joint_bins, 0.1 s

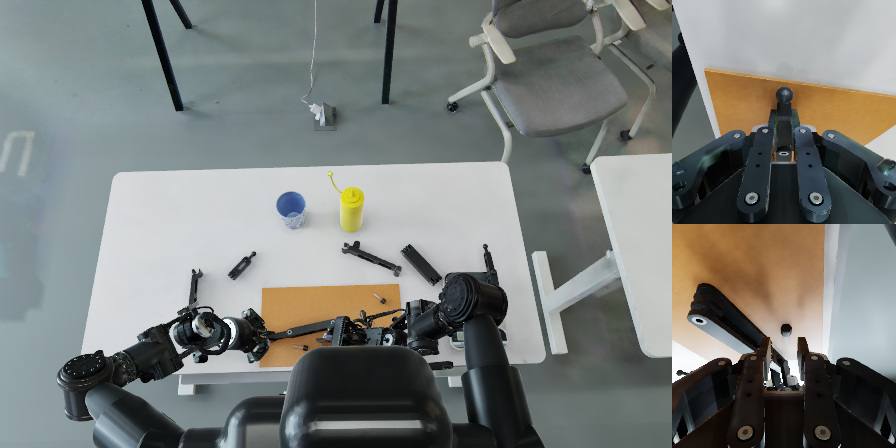R joints 77 4 -47 85 -89 -12 -13, 240 45 56, 11 62 -77, -99 16 -1, 27. L joints -36 41 -10 -86 -32 16 26, 269 177 28, 10 -49 -87, 98 22 -1, 14. Camera 34 -2 1272, 41 1 -91, 0 -100 -1

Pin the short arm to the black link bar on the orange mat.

125 125 132 128 125 132 128 78 128 128 128 128 128 128 128 0
